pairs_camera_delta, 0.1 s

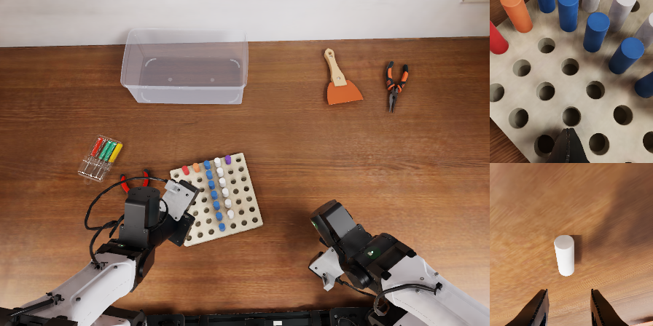R 222 153 738, 20 -5 98, -80 -58 13, 29. L -135 105 779, 34 -23 91, 86 48 -19, 0. Camera 794, 1 -37 -93

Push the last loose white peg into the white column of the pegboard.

R: position x=-1 y=+8 z=+16 rotation rx=-3.4 ry=+1.8 rz=-0.7 grip=+1 | L: position x=-4 y=+11 z=+6 rotation rx=-2.0 ry=-1.1 rz=+0.0
